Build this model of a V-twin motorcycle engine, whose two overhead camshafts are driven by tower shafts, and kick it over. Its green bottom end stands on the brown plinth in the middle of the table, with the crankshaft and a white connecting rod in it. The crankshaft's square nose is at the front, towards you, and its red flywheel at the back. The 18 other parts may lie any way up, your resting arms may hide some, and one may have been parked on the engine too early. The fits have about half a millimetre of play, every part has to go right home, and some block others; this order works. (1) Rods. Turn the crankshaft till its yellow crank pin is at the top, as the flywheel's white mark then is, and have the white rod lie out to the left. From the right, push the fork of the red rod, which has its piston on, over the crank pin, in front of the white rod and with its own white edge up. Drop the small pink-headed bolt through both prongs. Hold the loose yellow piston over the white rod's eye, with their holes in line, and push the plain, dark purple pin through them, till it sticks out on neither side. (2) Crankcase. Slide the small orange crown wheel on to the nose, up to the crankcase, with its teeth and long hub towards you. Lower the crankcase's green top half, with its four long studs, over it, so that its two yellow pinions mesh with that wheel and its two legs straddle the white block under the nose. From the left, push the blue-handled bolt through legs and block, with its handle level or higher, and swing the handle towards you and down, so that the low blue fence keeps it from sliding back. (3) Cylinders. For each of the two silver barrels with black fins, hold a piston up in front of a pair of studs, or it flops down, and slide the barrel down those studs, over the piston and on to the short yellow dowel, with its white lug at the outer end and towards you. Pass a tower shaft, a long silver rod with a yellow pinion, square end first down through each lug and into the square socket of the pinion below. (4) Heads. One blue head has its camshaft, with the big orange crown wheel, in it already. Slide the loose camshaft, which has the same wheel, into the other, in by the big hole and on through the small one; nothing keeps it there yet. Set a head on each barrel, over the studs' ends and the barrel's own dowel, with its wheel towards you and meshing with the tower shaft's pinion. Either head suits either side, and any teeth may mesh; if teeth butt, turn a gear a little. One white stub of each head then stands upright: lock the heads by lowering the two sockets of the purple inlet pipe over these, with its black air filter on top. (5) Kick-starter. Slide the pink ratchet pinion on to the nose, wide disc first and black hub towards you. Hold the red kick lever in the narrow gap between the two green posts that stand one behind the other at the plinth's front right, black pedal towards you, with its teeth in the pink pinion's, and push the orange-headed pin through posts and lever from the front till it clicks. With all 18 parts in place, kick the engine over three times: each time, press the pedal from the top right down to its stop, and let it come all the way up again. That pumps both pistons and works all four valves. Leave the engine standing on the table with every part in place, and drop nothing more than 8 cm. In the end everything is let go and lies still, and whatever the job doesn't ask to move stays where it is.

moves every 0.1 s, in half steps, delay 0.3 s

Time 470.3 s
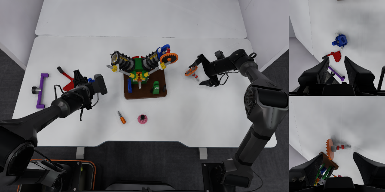C567 R566701362452586517562547437093 L440687339477580556531560426045

R517476519526460465500 L490492500510458467500
R515474521526458465500 L490492502510458467500
R515474523526460465500 L490494502511458469500
R515472525526460465500 L490494504511458469500
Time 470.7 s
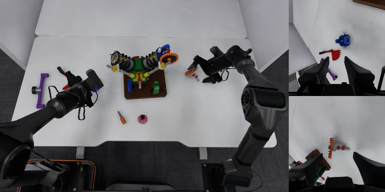C567 R568701363462591516581541458093 L437686340477580556555557440045

R515472527526460465500 L492494506513458469500
R515470529524458465500 L492494508511458469500
R515468529524458465500 L494494510511458469500
R515468529524460465500 L495494512511458471500
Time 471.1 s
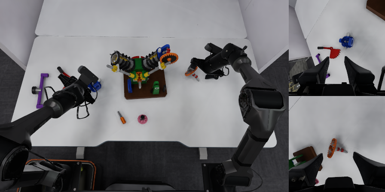C567 R569699364474595517594529481093 L435685340477580555575550458045

R516468531526460465500 L497492516513456471500
R514468533524462467500 L499492518511456473500
R512468531523464471500 L497496518509456474500
R509470526519476479500 L497502516507458476500
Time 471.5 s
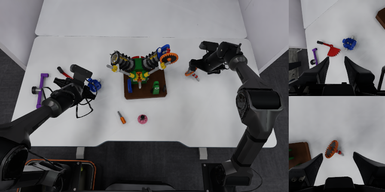C567 R570698366485597521599514505093 L434684340476581554589540479045

R507472522515486487500 L495506514505456476500
R507474518512494493500 L499510516505454478500
R505478516510496496500 L501512520505452478500
R505480514510498496500 L503516520503452478500
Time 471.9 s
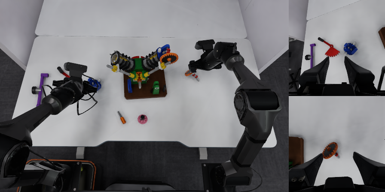C567 R571696368492597525598503520093 L433684343476582552596528501045

R505480514510498496500 L507520522503452478500
R503482514508498498500 L511526523501452478500
R500488508 L517530523501452480500
R500494504 L525536527501452482500
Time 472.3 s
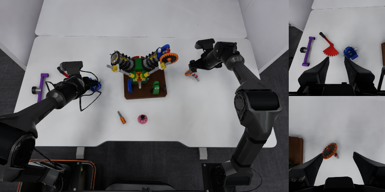C567 R572695369493596527598501521093 L433687345473584547595517526045

R500496502 L531538529499454484500
L525528523499466488500
L523522521500472490500
L523518519502478492500
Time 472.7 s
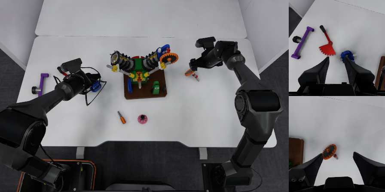C567 R572694370493596528598501522093 L435692349469586540586507550045

L523518521502480494500
L521516517500484494500
L519512515500486494500
L517510513500486496500
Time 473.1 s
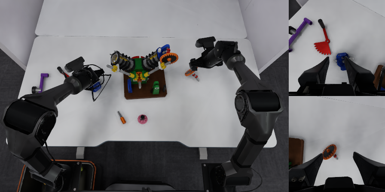C567 R572694370493596529598500522093 L438696352468588537579503561045

L517510513500486496500
L514508509500490498500
L512508507500492498500
L512506507500494498500
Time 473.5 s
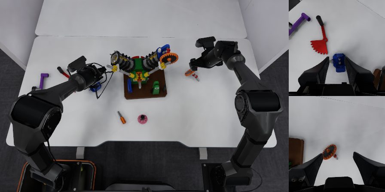C567 R572694370493596529598500522093 L440698355468588535575501566045

L510504508
L510502506
L508502504
L508502504
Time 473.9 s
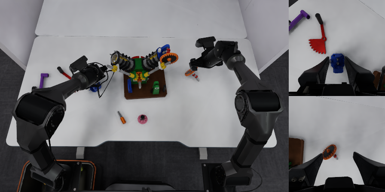C567 R572694370493596529598500522093 L441699356468588534573501568045

L506502502
L506502502
L504502502
hold
hold
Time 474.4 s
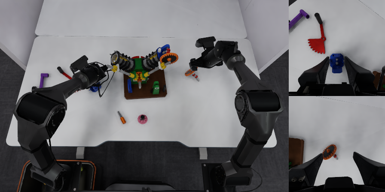C567 R572694370493596529598500522093 L442699356468588534573501569045

hold
hold
R484506497498486490500
R470508491497476484500
